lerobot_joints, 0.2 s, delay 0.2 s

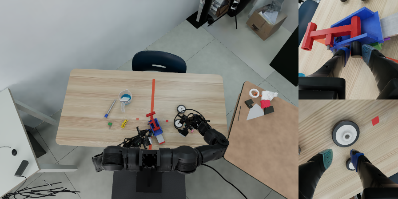R joints 37 60 -75 80 -63 27 31, 256 -222 75, 16 24 -96, 47 84 29, 28. L joints 2 -30 62 76 19 17 -9, 194 2 63, 62 -66 -42, -74 -33 -59, 18. Camera -41 -6 1324, 35 1 -94, 2 -100 -1
{"right_j1.pos": 37.1, "right_j2.pos": 59.9, "right_j3.pos": -74.8, "right_j4.pos": 80.2, "right_j5.pos": -62.7, "right_j6.pos": 27.0, "right_j7.pos": 31.1, "right_grip.pos": 30, "left_j1.pos": 2.4, "left_j2.pos": -30.2, "left_j3.pos": 62.0, "left_j4.pos": 76.2, "left_j5.pos": 19.2, "left_j6.pos": 17.1, "left_j7.pos": -9.1, "left_grip.pos": 19}

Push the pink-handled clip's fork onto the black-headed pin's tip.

{"right_j1.pos": 35.2, "right_j2.pos": 60.4, "right_j3.pos": -72.5, "right_j4.pos": 77.2, "right_j5.pos": -71.0, "right_j6.pos": 31.6, "right_j7.pos": 38.3, "right_grip.pos": 31, "left_j1.pos": 2.4, "left_j2.pos": -30.2, "left_j3.pos": 62.0, "left_j4.pos": 76.2, "left_j5.pos": 19.2, "left_j6.pos": 17.1, "left_j7.pos": -9.1, "left_grip.pos": 0}
